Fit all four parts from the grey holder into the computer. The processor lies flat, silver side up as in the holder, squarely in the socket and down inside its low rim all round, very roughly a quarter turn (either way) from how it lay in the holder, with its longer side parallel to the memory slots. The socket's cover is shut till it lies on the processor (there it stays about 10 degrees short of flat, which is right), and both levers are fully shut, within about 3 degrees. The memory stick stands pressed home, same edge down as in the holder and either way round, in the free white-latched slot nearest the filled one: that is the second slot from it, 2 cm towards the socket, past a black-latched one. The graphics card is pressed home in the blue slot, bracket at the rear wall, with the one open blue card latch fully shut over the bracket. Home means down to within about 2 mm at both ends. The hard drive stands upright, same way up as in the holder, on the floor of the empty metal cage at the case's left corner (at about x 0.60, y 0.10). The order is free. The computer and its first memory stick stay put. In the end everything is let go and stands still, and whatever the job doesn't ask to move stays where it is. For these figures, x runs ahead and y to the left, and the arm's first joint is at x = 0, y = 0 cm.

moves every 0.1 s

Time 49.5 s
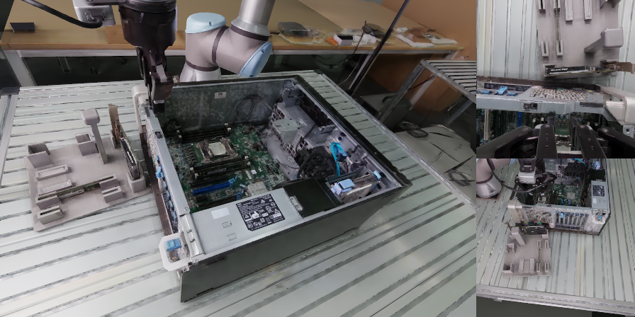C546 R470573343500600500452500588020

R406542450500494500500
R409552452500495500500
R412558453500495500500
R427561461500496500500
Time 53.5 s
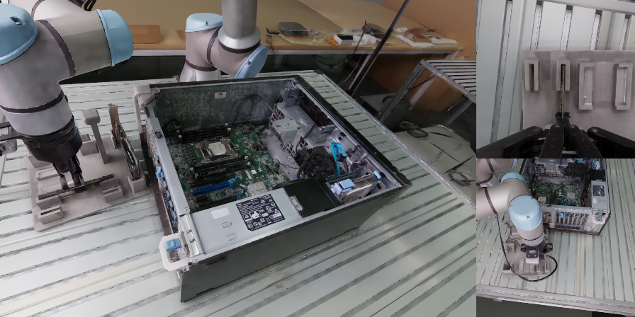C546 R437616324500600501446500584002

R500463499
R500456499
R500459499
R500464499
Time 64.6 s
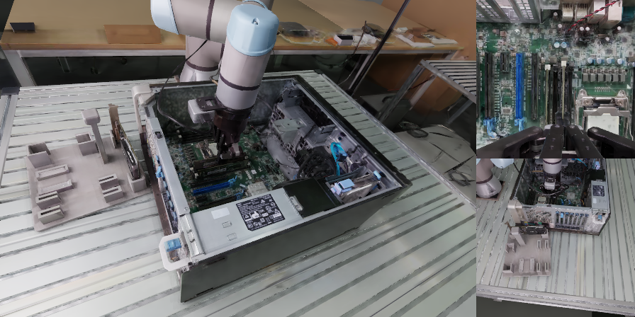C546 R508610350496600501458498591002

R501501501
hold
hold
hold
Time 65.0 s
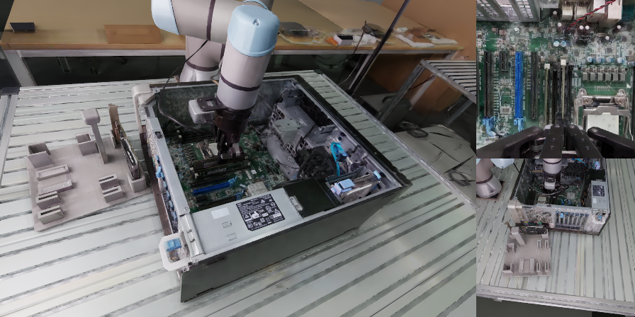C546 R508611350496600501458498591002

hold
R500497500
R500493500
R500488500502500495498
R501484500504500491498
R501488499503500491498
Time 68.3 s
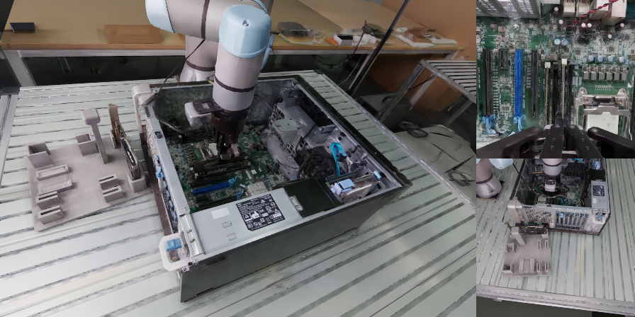C546 R508611350500600503457497590002

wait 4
R500497501
R500494501
R500489501
R501485501
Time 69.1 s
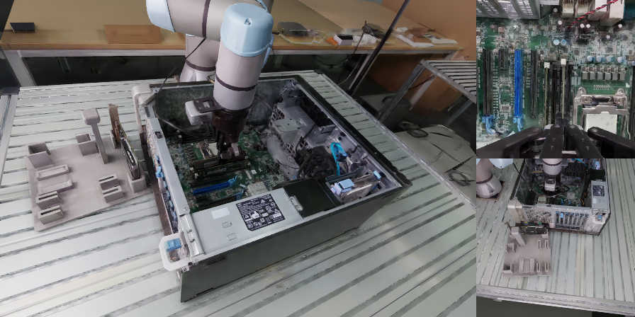C546 R508610350499600503457497590002

R501490501
R501496501
hold
hold
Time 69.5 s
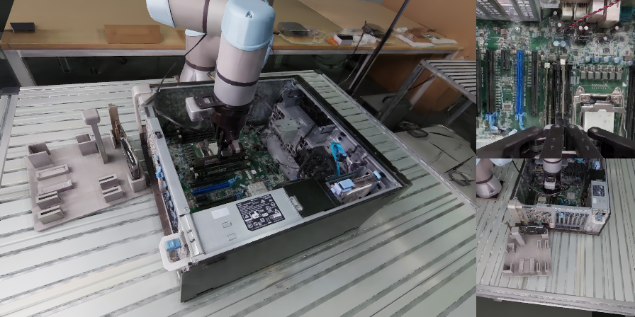C546 R508608351499600503457497590002

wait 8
R500500499
R501501499
R501503499
R500504499
R500504499
R500505499
R499504499
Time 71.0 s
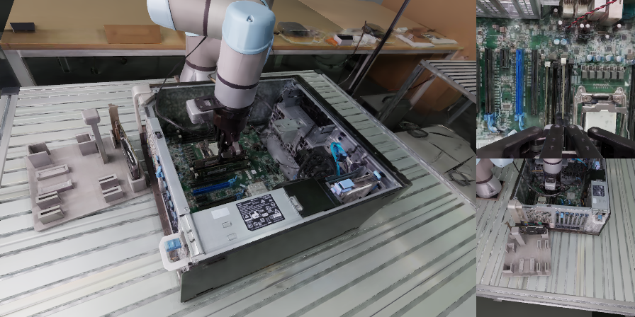C546 R508609351499600503457497590002

R498503499
R498502499
R498502499
R498502499499499502498
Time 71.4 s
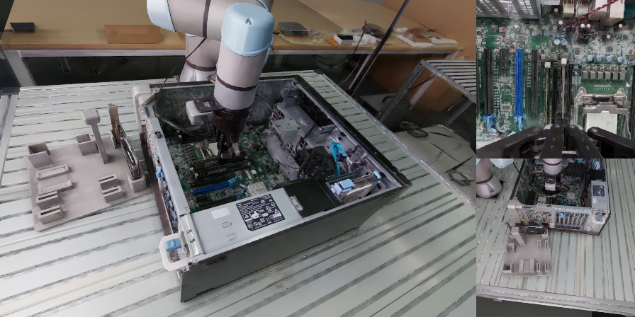C546 R508610350499600503457497590002

R499502500499499503498
R500502500498500504498
R500502500498500504498
R501502500499500503498
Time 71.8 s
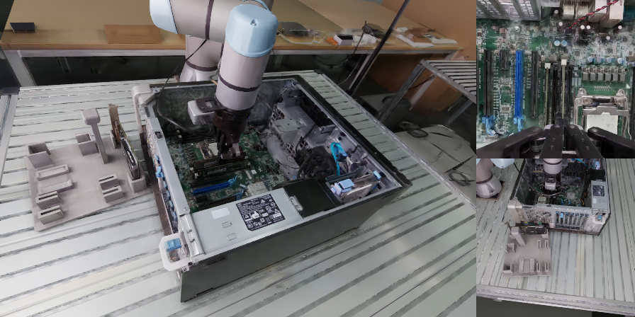C546 R508611350496600502456497590002

hold
hold
hold
hold
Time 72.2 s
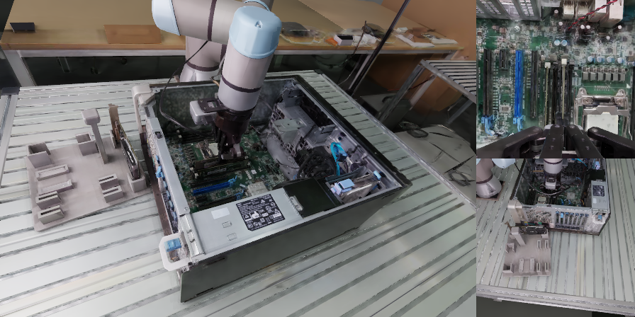C546 R508611350495600502456496590002

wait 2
R499502500
R499505500
R500506500
R500507501
R500506501
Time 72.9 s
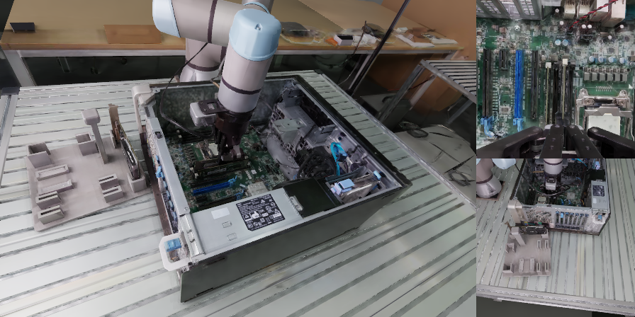C546 R508612350495600502456496590002

R500504501
R500500500
hold
R500495502
R500490503
R500490503
R500490502
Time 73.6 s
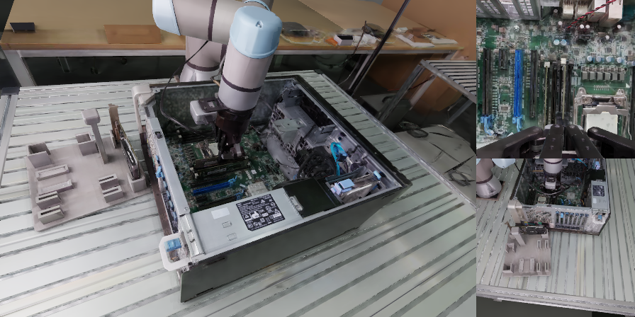C546 R508611351495600502456496590002

R500493501
R500496501
R500497500
hold
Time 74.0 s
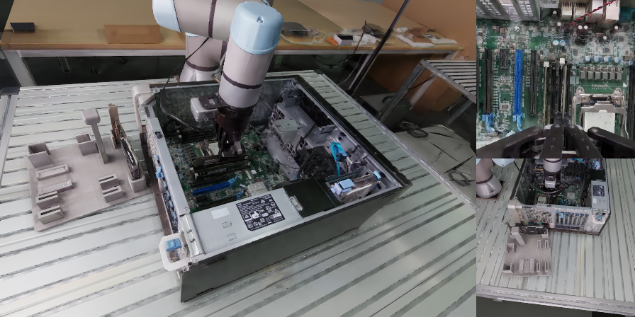C546 R508609351495600502456496590002

hold
hold
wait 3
R500499500500500498498
R501498500501500496498
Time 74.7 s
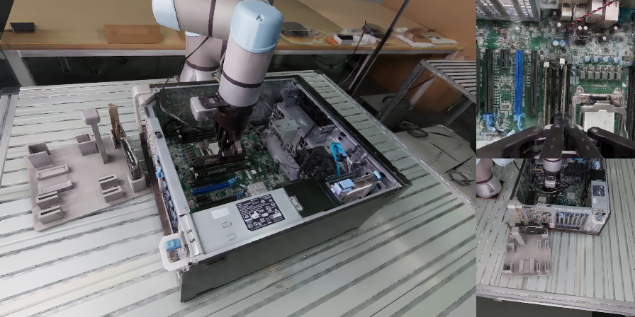C546 R508609351496600502456496590002

R501498500501500496498
R501499500501500497498
hold
hold
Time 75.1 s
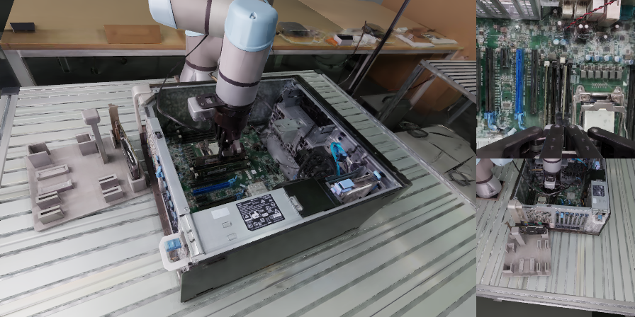C546 R508609351498600503456497590002

hold
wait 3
R499501499501498501498
R499501499501497501498
R499502499501497501498
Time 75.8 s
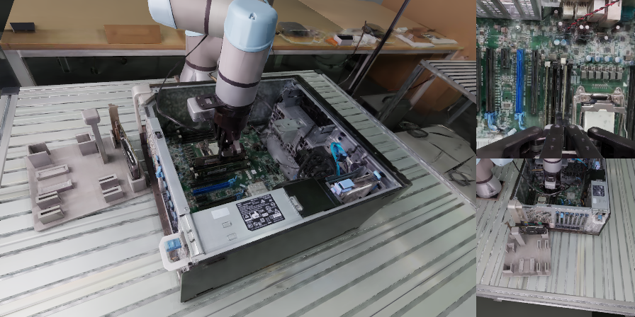C546 R508609351498600503455496589002

R499503499
R500504500
R500505500
R500504500
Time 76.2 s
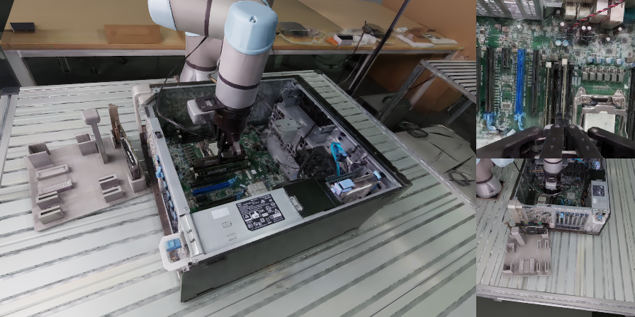C546 R508609350498600504454496589002

R500503500
R500503501
R501502501
hold
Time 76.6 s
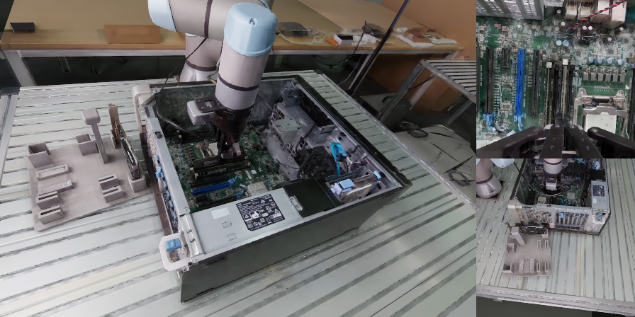C546 R508610350498600504454496589002

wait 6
R501500500
R501500500501501499498
R501501500
R500501500501500497498
R500501499501500497498
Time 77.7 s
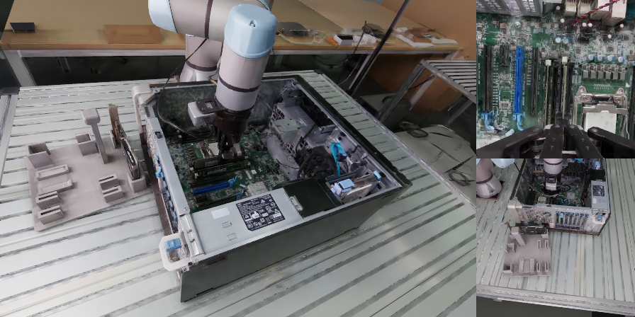C546 R509610351499600505454495589002

R499502499501500496498
R499502499502500496498
R499501499501500497498
hold
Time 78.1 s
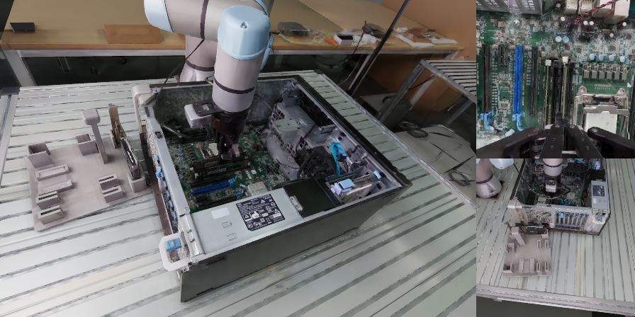C546 R509611351501600506454496589002

hold
hold
hold
hold
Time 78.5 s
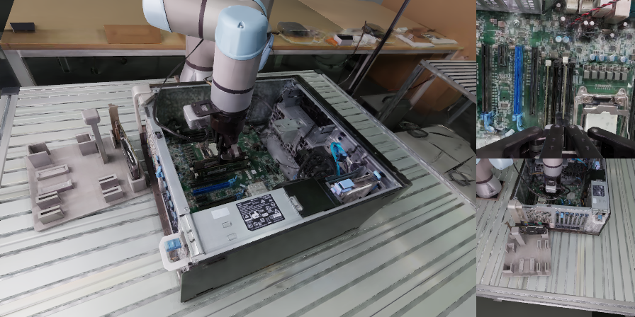C546 R508611351502600506454496589002

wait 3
R500501500
R500503500
R500504500
R500505500
R500504501
R500503501
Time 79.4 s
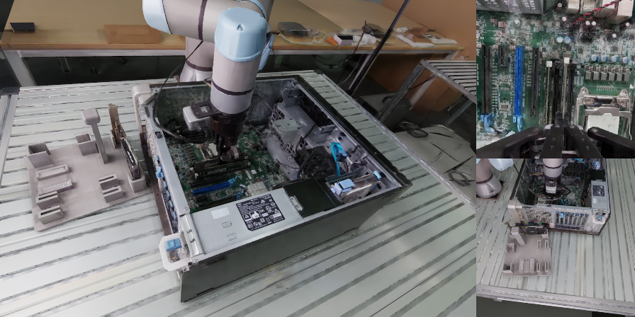C546 R508612350502600506454496589002

R500502501
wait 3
R500503501
R500505501
R500505501
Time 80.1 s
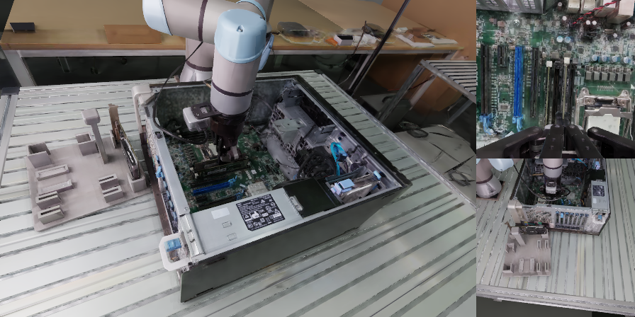C546 R508612350502600506454496589002

R500504501
R500502501
hold
hold
hold
R500501501
R500502501
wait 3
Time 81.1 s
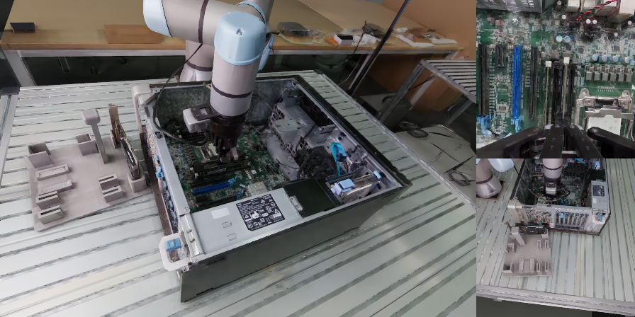C546 R508613351502600506454496589002

hold
R500501500500500500514
R500501500500500500505
hold
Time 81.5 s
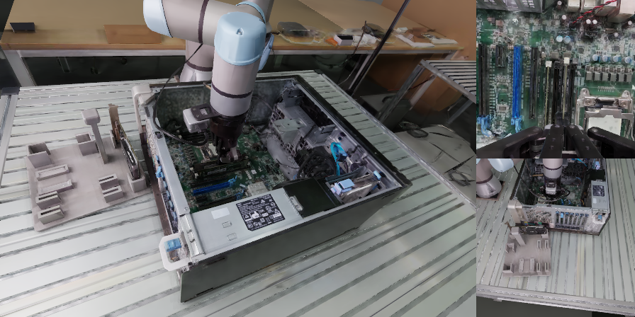C546 R508613351502600506454496589006

R500501500500500500505
R501500500500500500495
hold
hold
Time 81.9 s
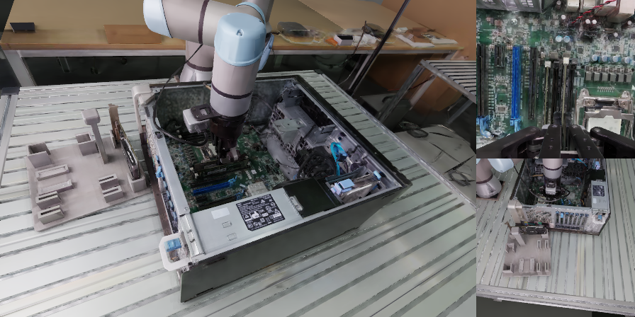C546 R508613351502600506454496589006

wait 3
R500494499
R500488500
R498473500500501500500
R497458500500502500500
R485442497501510500540
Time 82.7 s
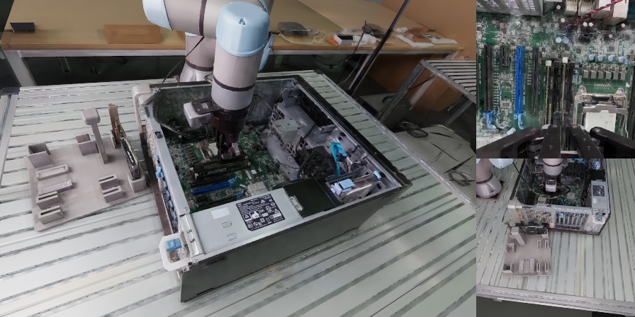C546 R508608351502600506455496589006

R473429495501517501540
R456423492501527501540
R444421490502535501540
R434423489502542501540
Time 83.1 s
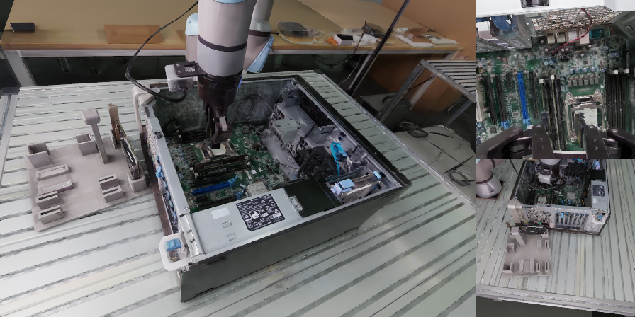C546 R500591348503600507473494596041

R429426488502546501535
R425441488502556501523
R423456487503564502524
R418479486503571502515
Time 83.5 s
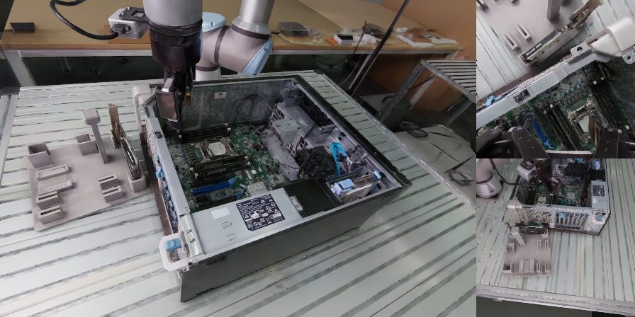C546 R482576345505600507516493598068

R415498485504575502500
R417519485503570502500
R420534486503564502500
R437545489502548501500
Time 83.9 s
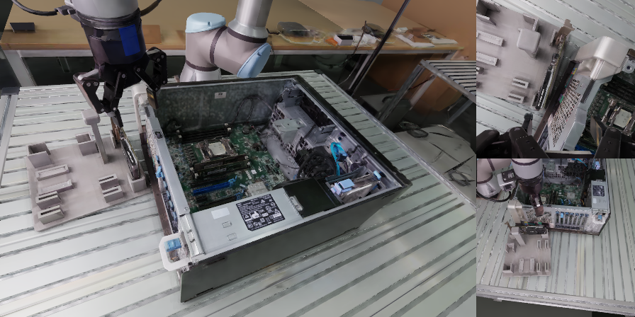C546 R463578340507600506568491573070

R453552492501535501500
R471549496501521500500
R483542498501512500500
R491529500501506500500
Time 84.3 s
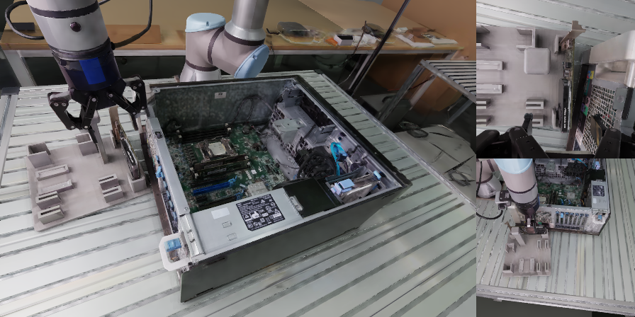C546 R454589338508600505583491556070

R496518501
R498510501
R499506501
R499503501
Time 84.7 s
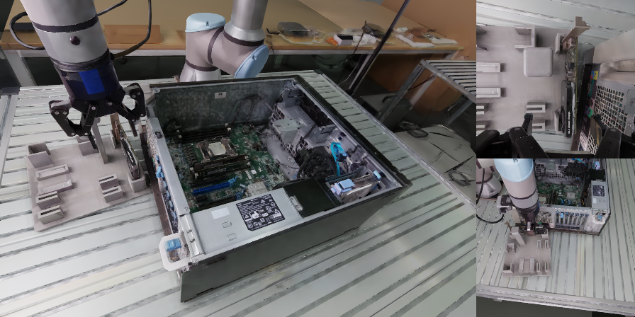C546 R454592338508600506583491554070

R499502501
R499502501
hold
hold
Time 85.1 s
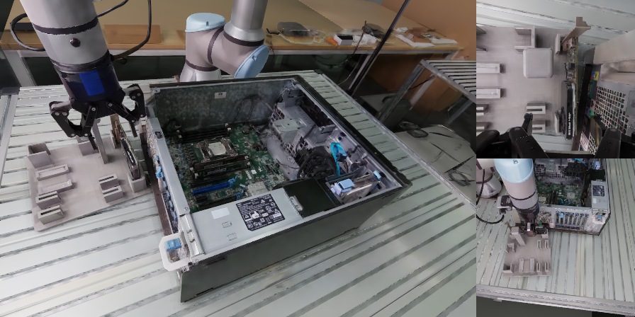C546 R454593339508600506584490554070

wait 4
R500501500
R500502500
R500503500
R501504500
R501504500
R501504500
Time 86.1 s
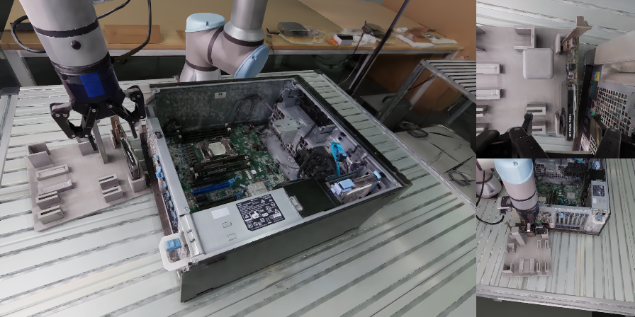C546 R453594339508600506584491554070

R501504500
R500504500
R500504500
R500505499
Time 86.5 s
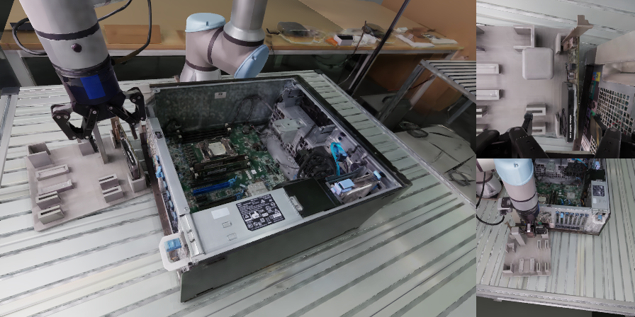C546 R453595339508600506584491554070

R501505499
R501505499
R501504500
R501504500
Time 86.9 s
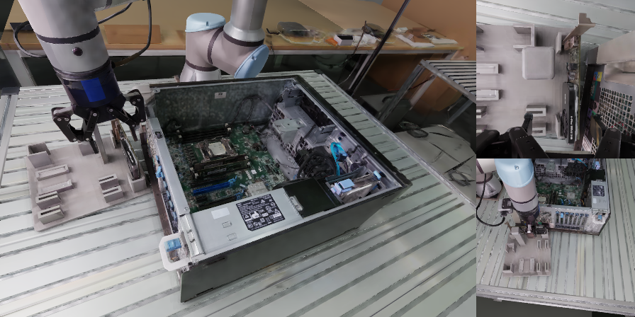C546 R453596339508600506584491554070

R501504500
R501504500
R501504500
R501504499
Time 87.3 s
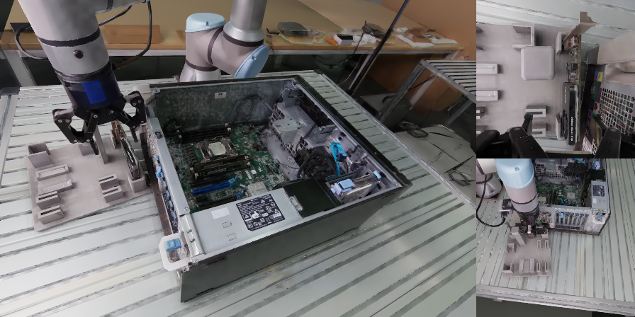C546 R453597339508600506584491554070

R501504499
R501504499
R501504500
R501505500
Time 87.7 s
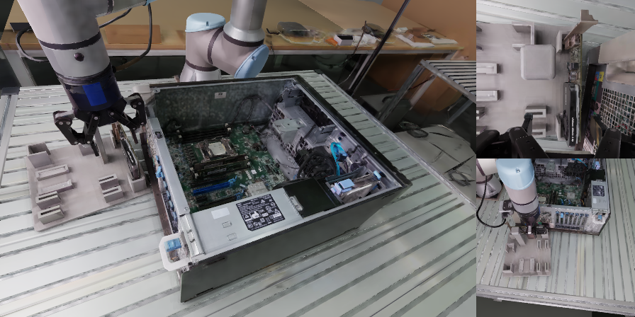C546 R453598339508600506584491554070

R501505500
R501504500
R501504500
R501504499
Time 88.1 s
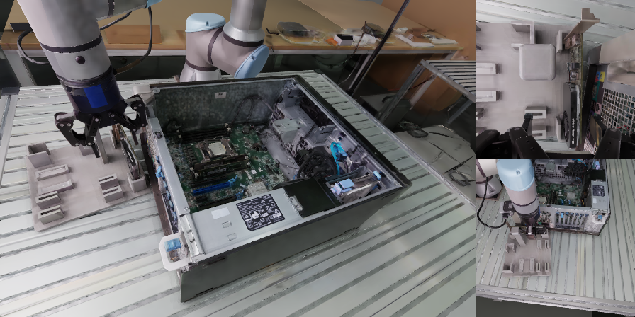C546 R453599339508600506584491554070

R501504499
R501504499
R501504500
R501504500499500500500
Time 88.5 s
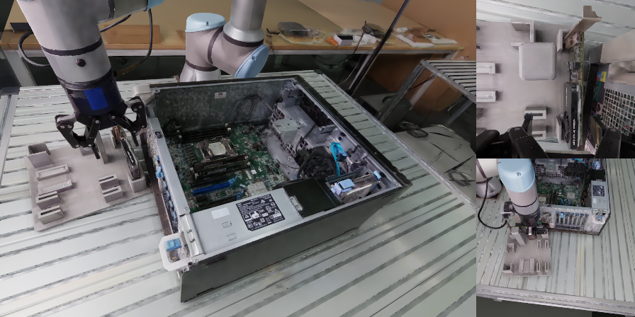C546 R453600338508600506584491554070

R501504500
R501505500
R500504500
R500504500
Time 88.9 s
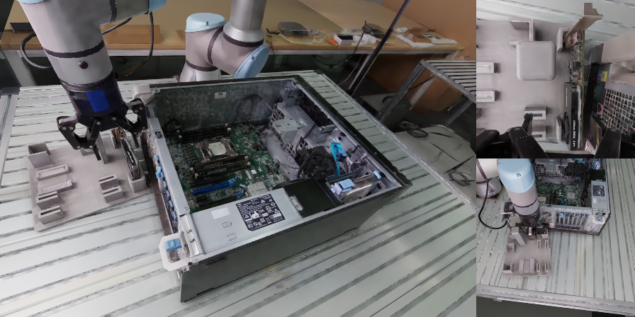C546 R454601339507600505584491554070

R500504500
R500504499
R500504499
R500504499
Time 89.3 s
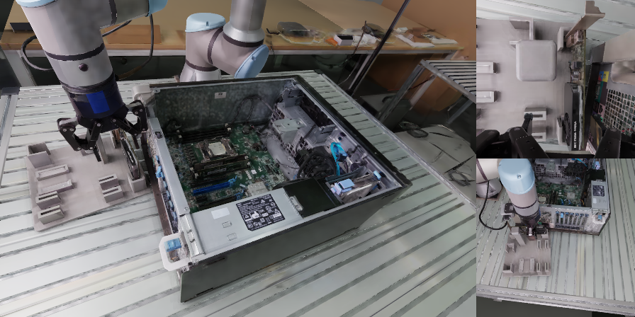C546 R454602338507600505584491554070

R500504500
R501504500
R501505500
R501504500
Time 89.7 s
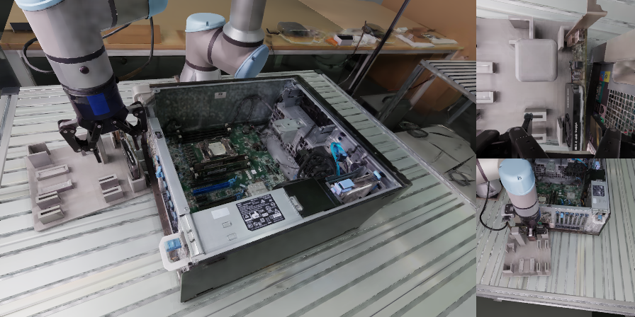C546 R454603338507600505584491554070

R501504500
R501504500
R500504499
R500504499
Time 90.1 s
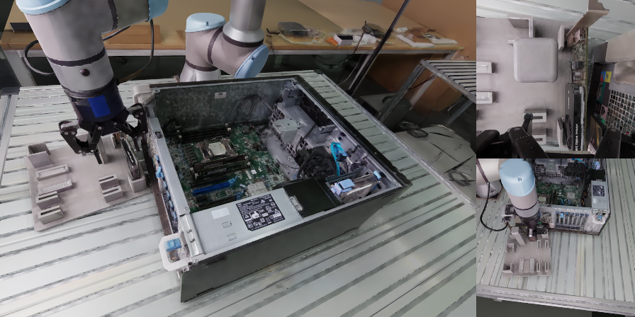C546 R454603338507600505584491554070

R500504499
R501504500
R501505500
R501505500
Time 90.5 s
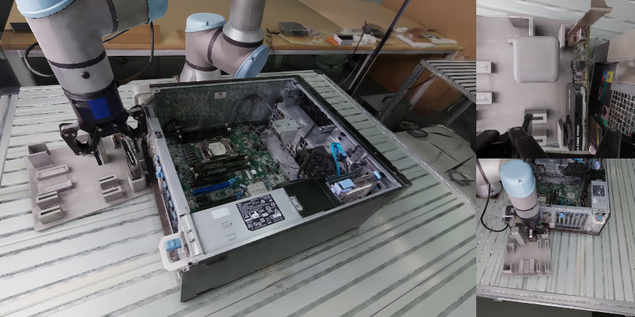C546 R453605338507600505584491554070

R501504500
R501504500
R501504499
R501504499
